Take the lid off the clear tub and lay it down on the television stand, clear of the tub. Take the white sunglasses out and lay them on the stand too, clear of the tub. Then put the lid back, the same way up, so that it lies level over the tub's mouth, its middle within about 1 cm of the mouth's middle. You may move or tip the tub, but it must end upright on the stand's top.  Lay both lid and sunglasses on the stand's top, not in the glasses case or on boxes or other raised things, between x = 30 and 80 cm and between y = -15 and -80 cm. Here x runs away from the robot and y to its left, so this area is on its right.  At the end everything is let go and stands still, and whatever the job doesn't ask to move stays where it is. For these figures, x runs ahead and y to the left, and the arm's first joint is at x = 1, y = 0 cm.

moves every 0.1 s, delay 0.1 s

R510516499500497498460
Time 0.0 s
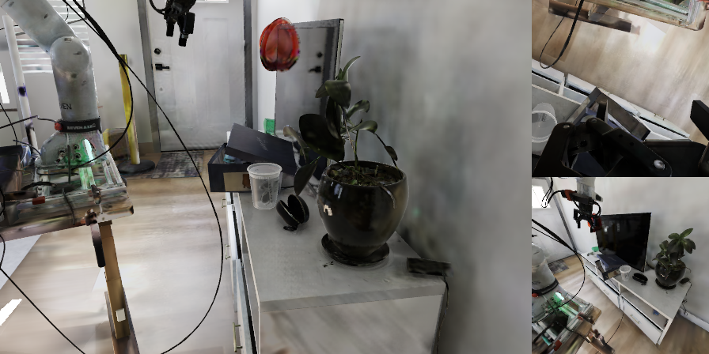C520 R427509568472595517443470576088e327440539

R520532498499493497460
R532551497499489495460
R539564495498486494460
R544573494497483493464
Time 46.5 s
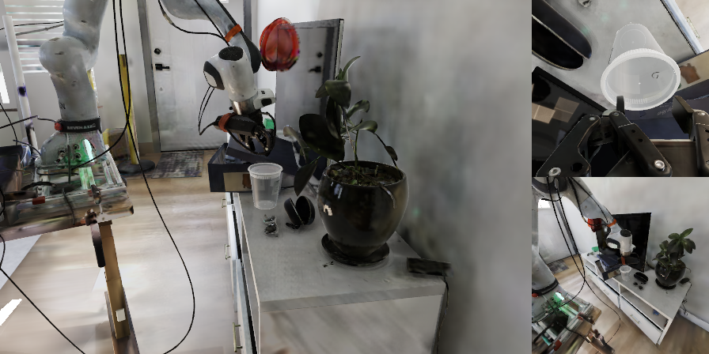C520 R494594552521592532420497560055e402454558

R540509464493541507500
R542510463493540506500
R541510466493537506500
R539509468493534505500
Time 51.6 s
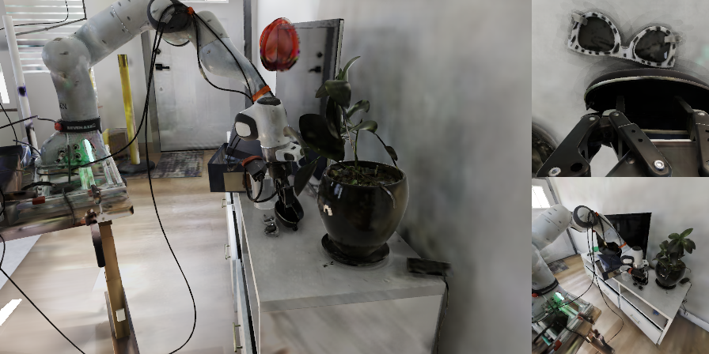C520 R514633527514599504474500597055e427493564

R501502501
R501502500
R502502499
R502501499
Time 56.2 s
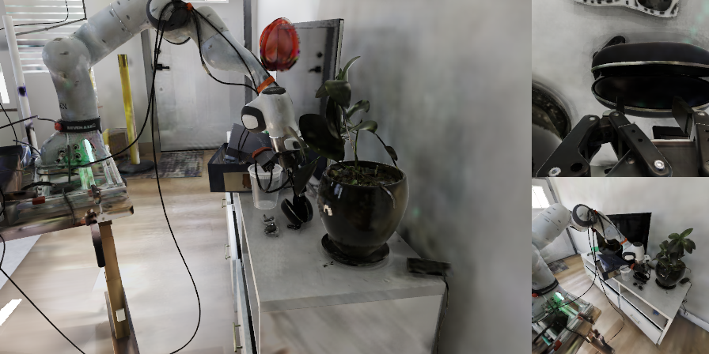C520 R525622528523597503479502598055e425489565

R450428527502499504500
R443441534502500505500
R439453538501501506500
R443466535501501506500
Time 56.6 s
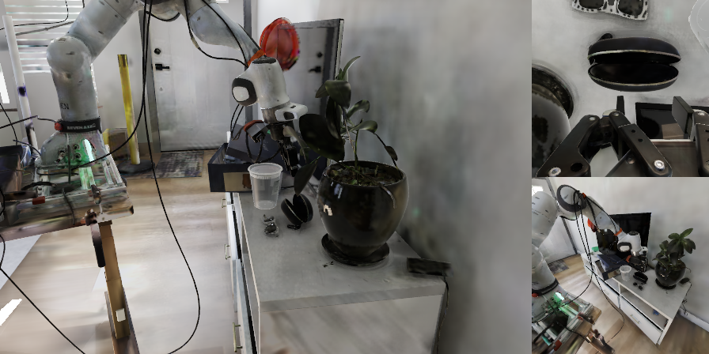C520 R518603534523597504479501598055e417472570

R449475530500501505500
R462484519500500504500
R474489509
R484493501
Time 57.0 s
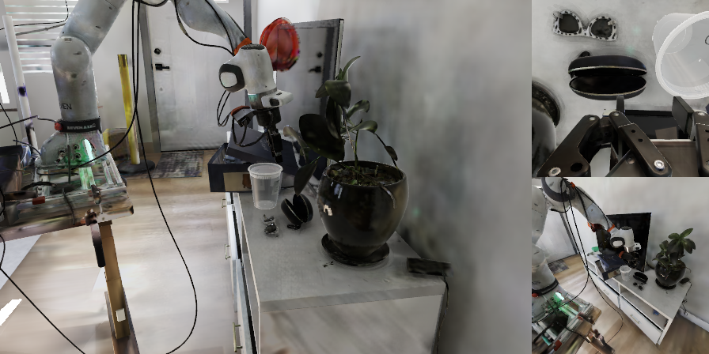C520 R507596543520598504481500598055e408462574

R489495498
R491495498
R492495500
R494495501
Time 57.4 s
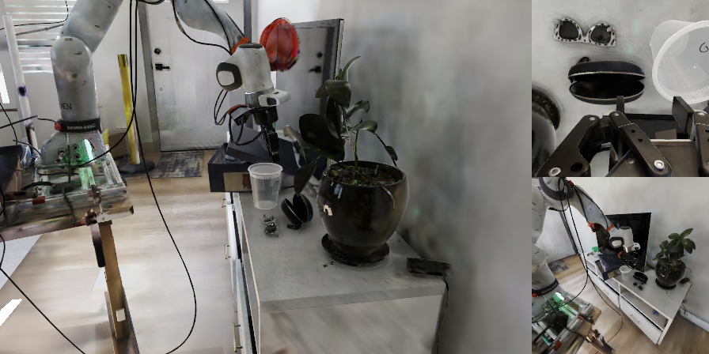C520 R504596543518598504481500598055e407461574

R497496501
R498497501
hold
hold
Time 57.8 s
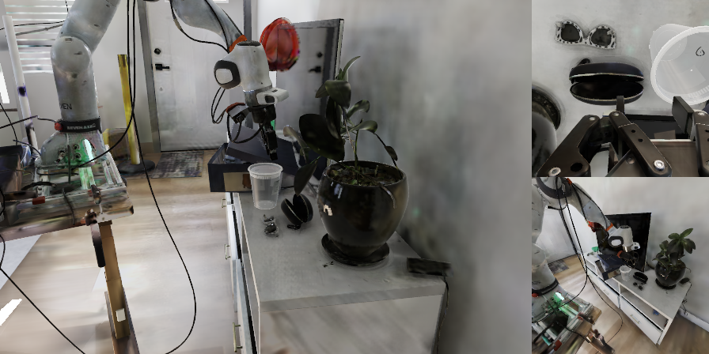C520 R503594543518598504480500598055e406459573

R501502501
R502502501
R502502500
R502502500
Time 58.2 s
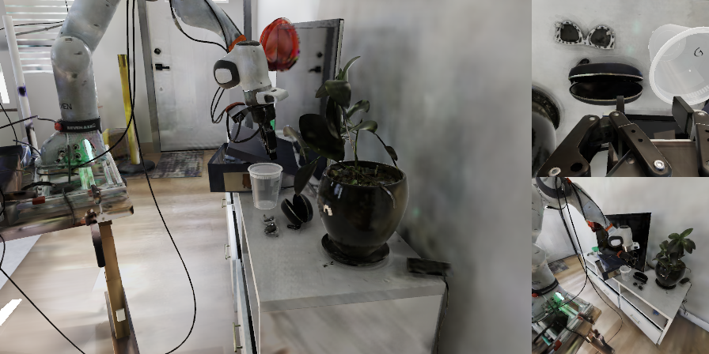C520 R503594543518598504480500598055e405459573

R502502499
R502502499
R502501499
R502501499
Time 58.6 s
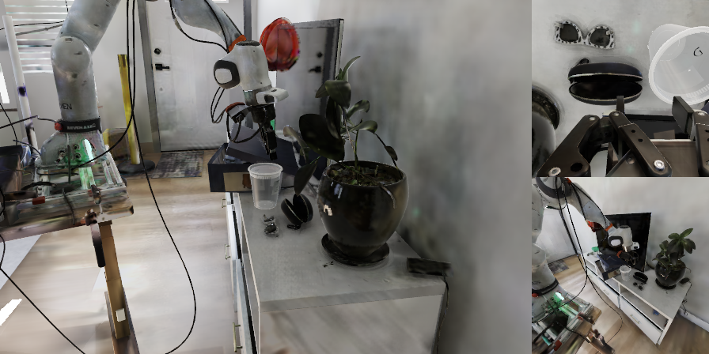C520 R503594543518598504480500598055e405459573

R502501499
R502501499
R502501499
R502501499
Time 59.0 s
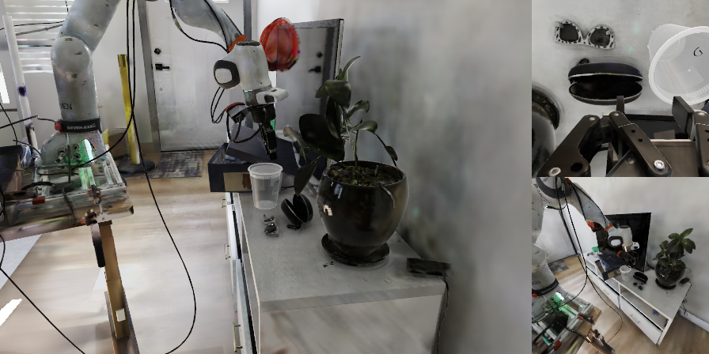C520 R503594543518598504480500598055e405459573

R502501499
R502501499
R502501499
R502501499
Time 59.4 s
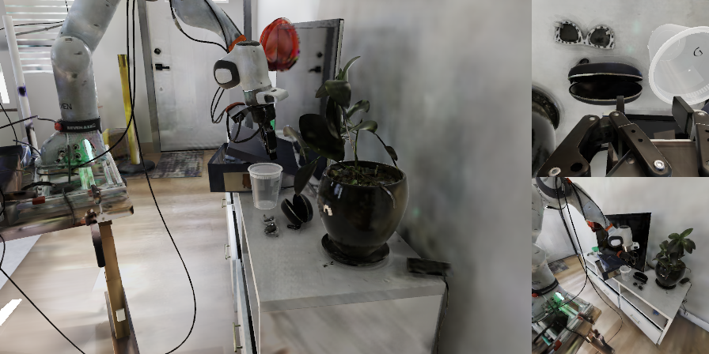C520 R503594543518598504480500598055e405459573

R502501499
done
